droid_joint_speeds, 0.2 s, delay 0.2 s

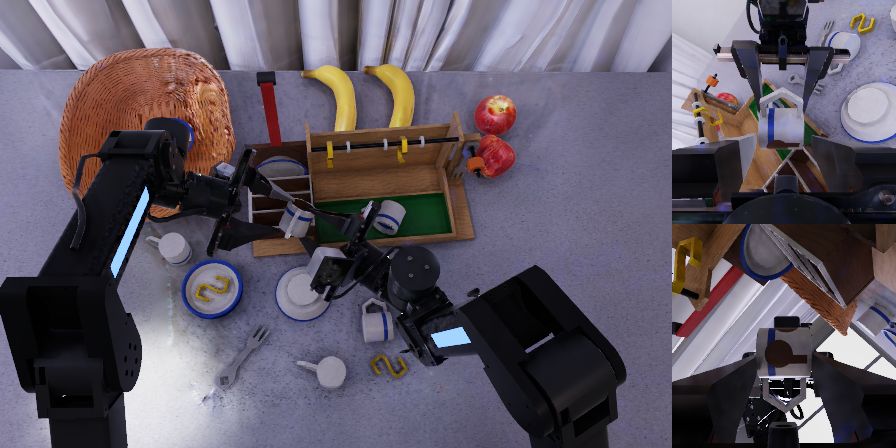R joints 23 133 52 75 -23 -46, 452 22 124, 67 74 -9, -59 46 -66, 44. L joints -5 147 122 -67 61 -37, 469 68 136, -8 -86 -50, -60 45 -66, 54. Camera 156 18 804, 40 -5 -92, -9 -100 1

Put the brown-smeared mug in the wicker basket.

[0.00, -0.01, -0.01, -0.01, 0.00, 0.00, 1.00, 0.00, 0.01, 0.01, 0.00, 0.00, 0.01, 0.83]
